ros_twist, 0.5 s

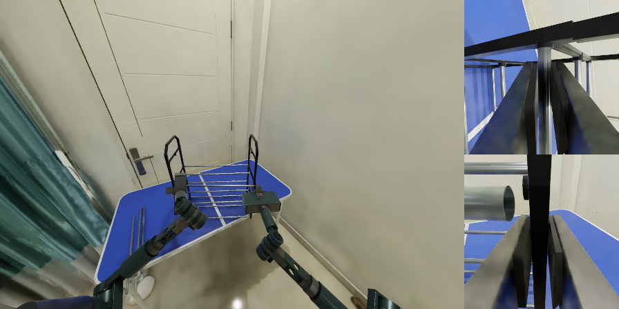R 622 -113 254, 99 10 -13, 10 -100 -1, 9. L 589 264 287, 79 41 -45, 49 0 87, 7. Base. Camera 99 -1 730, 88 0 -47, 0 -100 0

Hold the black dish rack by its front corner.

right_twist: {linear: {x: 0.000, y: -0.012, z: 0.000}, angular: {x: 0.00, y: 0.00, z: 0.00}}
right_gripper: {position: 0.004}
left_twist: {linear: {x: 0.002, y: -0.001, z: 0.000}, angular: {x: 0.00, y: 0.00, z: 0.04}}
left_gripper: {position: 0.000}
cmd_vel: {linear: {x: 0.000, y: 0.000}, angular: {z: 0.002}}
